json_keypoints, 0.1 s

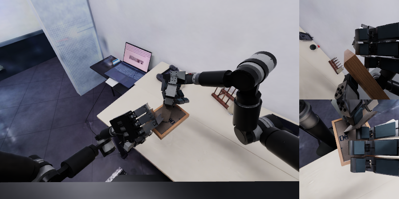R 411 -82 339, -66 10 -75, -72 19 66, 0, tips -112 -76 121, -90 -85 112, -55 -87 103, -34 -107 98. L 374 -28 280, 65 -66 -37, 27 -26 93, 14, tips -111 66 131, -106 107 117, -67 107 117, -43 123 111. Base. Camera 40 1 812, 65 -1 -76, 0 -100 1
{"right": {"points": [490.2, -93.4, 428.3, 418.4, -83.4, 332.1, 403.9, -79.6, 345.4], "thumb": [-111.7, -76.0, 120.9], "index": [-89.6, -85.5, 111.6], "middle": [-54.5, -87.3, 103.3], "ring": [-34.1, -107.2, 98.5]}, "left": {"points": [295.3, 51.2, 325.2, 378.2, -32.1, 295.8, 369.1, -23.4, 264.7], "thumb": [-111.3, 65.9, 130.8], "index": [-106.1, 107.3, 117.0], "middle": [-67.2, 107.1, 117.2], "ring": [-42.8, 122.5, 110.7]}, "base": [0.0, 0.0, 0.000]}

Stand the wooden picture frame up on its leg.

{"right": {"points": [490.2, -93.2, 428.1, 418.3, -83.4, 332.0, 403.8, -79.7, 345.3], "thumb": [-111.9, -75.9, 120.9], "index": [-89.8, -85.9, 112.4], "middle": [-54.8, -87.7, 103.5], "ring": [-34.2, -107.3, 98.6]}, "left": {"points": [295.2, 51.1, 325.2, 377.9, -32.1, 295.2, 369.3, -23.7, 265.4], "thumb": [-111.6, 65.5, 131.1], "index": [-106.1, 107.4, 117.4], "middle": [-67.4, 107.4, 117.3], "ring": [-43.4, 123.4, 111.1]}, "base": [0.9, -0.6, -0.019]}
